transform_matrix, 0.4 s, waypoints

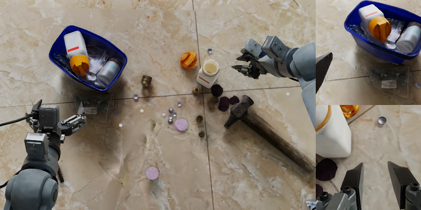R 534 -268 72, 31 44 -84, 81 -58 0, 29. L 417 223 226, 80 -10 -59, -13 -99 0, 101. Camera 128 -2 1329, 23 -2 -97, -8 -100 0
right matrix: 0.491 0.813 0.312 0.534 0.687 -0.582 0.435 -0.268 0.535 0.000 -0.845 0.072; gripper: 0.029
left matrix: 0.589 -0.125 0.799 0.417 -0.078 -0.992 -0.098 0.223 0.805 -0.005 -0.594 0.226; gripper: 0.101

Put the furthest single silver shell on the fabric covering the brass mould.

right matrix: 0.500 0.809 0.310 0.579 0.684 -0.588 0.432 -0.251 0.532 -0.004 -0.847 0.057
